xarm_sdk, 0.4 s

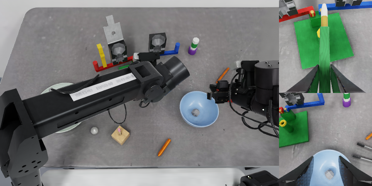R 283 -222 188, 65 28 -71, 17 -96 -23, 35. L 326 -14 145, 60 4 -80, 6 -100 0, 14. Camera -9 14 713, 46 -1 -89, -1 -100 0
right.set_servo_cartesian([283.3, -221.9, 187.9, -162.3, -42.2, -1.8])
right.set_gripper_position(353)
left.set_servo_cartesian([326.0, -13.5, 145.1, 180.0, -37.0, 3.5])
left.set_gripper_position(140)

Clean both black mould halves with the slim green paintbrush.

right.set_servo_cartesian([275.8, -201.7, 170.0, -157.6, -32.9, -7.2])
right.set_gripper_position(342)
left.set_servo_cartesian([304.5, 34.1, 153.6, 179.4, -33.8, 1.7])
left.set_gripper_position(0)
